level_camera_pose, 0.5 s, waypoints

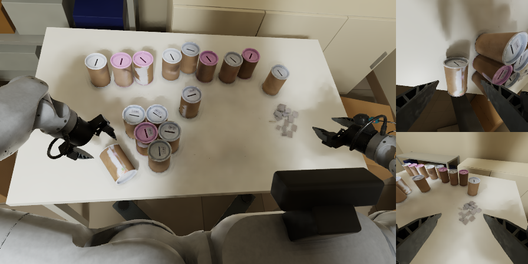R 486 665 407, -38 59 71, 89 2 46, 82. L -169 746 319, 43 90 0, 75 -36 56, 83. Camera 856, 12 88 46, 99 -14 0
R622666352462559571589502546082 L458686330543590500575464556083

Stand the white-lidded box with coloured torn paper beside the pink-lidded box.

R637668352463558572589501545083 L457687330543590500575464556083
